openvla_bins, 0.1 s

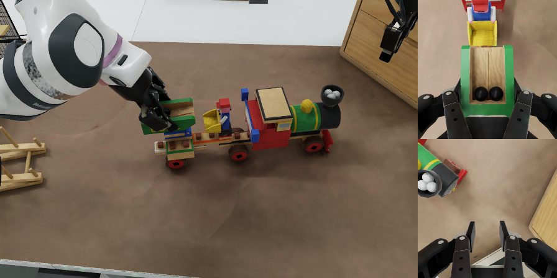R 387 -187 696, 4 61 79, 67 -61 43, 37. L -82 -49 718, 49 48 73, 12 79 -60, 63. Camera 703, -4 -61 -79

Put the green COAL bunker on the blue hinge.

128 128 128 128 128 128 107 128 128 128 128 128 128 67
